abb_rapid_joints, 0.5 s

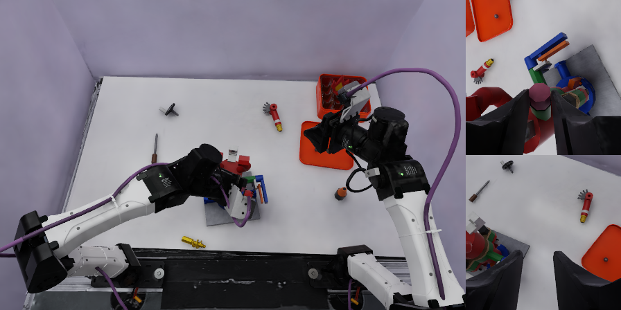R joints 7 55 65 -31 -27 0, 283 -189 335, 77 55 -32, 54 -83 -14, 31. L joints -56 71 59 -27 19 58, 182 -9 216, 15 -78 -60, -79 28 -55, 22. Camera -166 15 965, 51 0 -86, 0 -100 0
T_ROB_R: MoveAbsJ [7.2,55.0,65.1,-30.9,-26.7,-0.2], vmax, fine, tool0;
T_ROB_R: g_MoveTo 30.7;
T_ROB_L: MoveAbsJ [-55.5,70.9,59.1,-27.1,19.2,57.8], vmax, fine, tool0;
T_ROB_L: g_MoveTo 21.9;

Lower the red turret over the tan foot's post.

T_ROB_R: MoveAbsJ [13.8,54.4,53.6,-22.3,-42.2,-10.8], vmax, fine, tool0;
T_ROB_R: g_MoveTo 31.0;
T_ROB_L: MoveAbsJ [-51.5,69.0,52.6,-21.0,28.7,60.4], vmax, fine, tool0;
T_ROB_L: g_MoveTo 0.0;
